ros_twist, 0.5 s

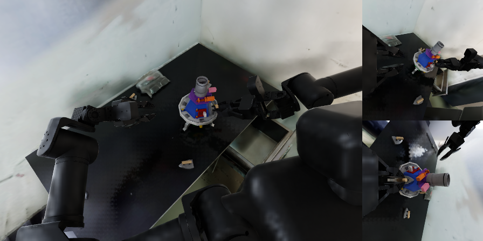R 408 69 130, 47 70 -54, 83 -55 0, 11. L 416 336 182, 35 -74 -58, -81 7 -58, 21. Camera -29 326 767, 54 -12 -83, -21 -98 1

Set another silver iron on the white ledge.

right_twist: {linear: {x: -0.018, y: -0.029, z: 0.022}, angular: {x: 0.00, y: 0.00, z: 0.00}}
right_gripper: {position: 0.026}
left_twist: {linear: {x: 0.083, y: 0.029, z: -0.048}, angular: {x: 0.28, y: 0.11, z: 0.52}}
left_gripper: {position: 0.028}
